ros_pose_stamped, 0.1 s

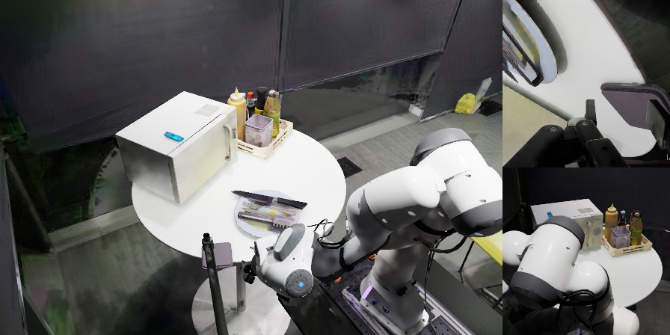R 262 365 79, 77 -6 -63, -36 78 -52, 46. Camera -372 732 1031, 67 -39 -63, -50 -86 0
pose: {position: {x: 0.2618, y: 0.3648, z: 0.0790}, orientation: {x: -0.287, y: 0.856, z: -0.170, w: 0.395}}
gripper: {position: 0.0456}

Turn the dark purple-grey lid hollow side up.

pose: {position: {x: 0.2597, y: 0.4032, z: 0.0753}, orientation: {x: -0.315, y: 0.801, z: -0.249, w: 0.445}}
gripper: {position: 0.0455}
